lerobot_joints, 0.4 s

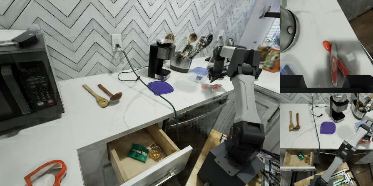R joints -41 145 136 -57 18 73, 425 -392 55, 9 -50 -86, -86 39 -31, 23. Camera -73 503 474, 72 -44 -53, -49 -87 5
{"j1.pos": -41.3, "j2.pos": 144.5, "j3.pos": 135.9, "j4.pos": -56.7, "j5.pos": 18.5, "j6.pos": 73.0, "grip.pos": 30}

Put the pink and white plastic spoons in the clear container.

{"j1.pos": -41.4, "j2.pos": 145.0, "j3.pos": 135.8, "j4.pos": -57.1, "j5.pos": 18.2, "j6.pos": 73.0, "grip.pos": 31}
